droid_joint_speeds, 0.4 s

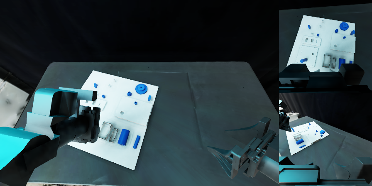R joints -6 61 47 -26 -34 -25, 298 -197 161, 69 50 -53, 58 -81 0, 73. L joints -10 86 67 -40 -1 -3, 332 194 107, 49 -6 -87, -12 -99 1, 35. Camera 238 19 530, 51 4 -86, 3 -100 -3

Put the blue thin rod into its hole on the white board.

[0.00, 0.00, 0.00, 0.00, 0.00, 0.00, 0.01, -0.44, -0.05, -0.06, 0.04, -0.10, -0.17, 0.53]
